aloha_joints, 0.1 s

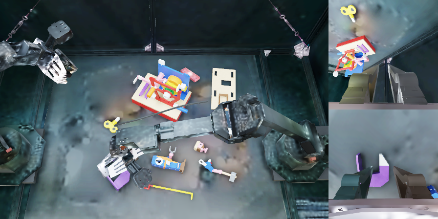R joints 2 46 -32 5 68 -128, -44 108 30, -7 12 -99, 64 -75 -14, 39. L joints 41 -33 40 -1 45 0, 201 241 235, 39 -48 -79, 76 65 -2, 15. Camera -313 -21 961, 45 -1 -89, -1 -100 1
[0.711, -0.579, 0.692, -0.013, 0.789, 0.009, 0.28, 0.043, 0.810, -0.563, 0.079, 1.189, -2.235, 0.71]

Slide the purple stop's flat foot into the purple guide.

[0.711, -0.579, 0.692, -0.013, 0.789, 0.009, 0.28, 0.047, 0.832, -0.567, 0.081, 1.193, -2.240, 0.71]
